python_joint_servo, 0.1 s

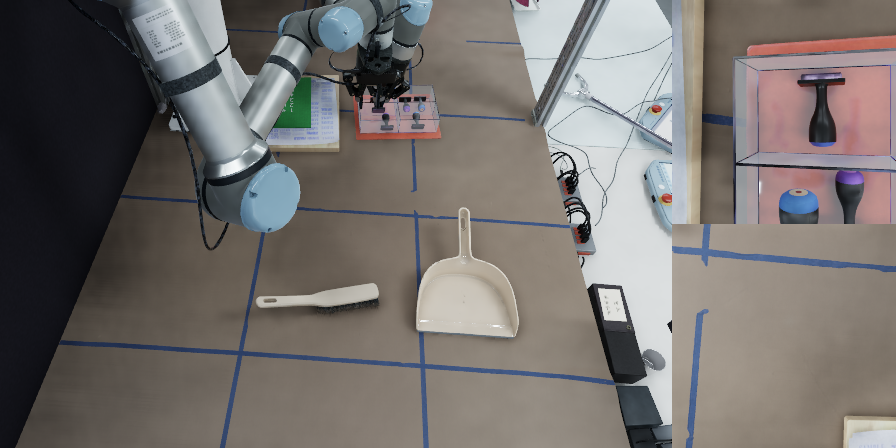R joints 43 -58 114 -110 118 141, 454 -216 215, 0 0 -100, -100 -9 0, 38. L joints -34 -159 -58 -89 -125 -158, 489 -74 94, -21 -2 -98, 97 9 -21, 13. Camera 417 -1132 1000, -3 57 -82, 100 6 1
right.servo_j([0.757, -1.009, 1.987, -1.927, 2.065, 2.461])
right.gripper.move(0.038)
left.servo_j([-0.600, -2.777, -1.008, -1.561, -2.178, -2.758])
left.gripper.move(0.013)

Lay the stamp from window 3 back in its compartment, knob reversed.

right.servo_j([0.757, -1.009, 1.987, -1.927, 2.065, 2.462])
left.servo_j([-0.588, -2.779, -0.983, -1.585, -2.161, -2.769])
left.gripper.move(0.000)
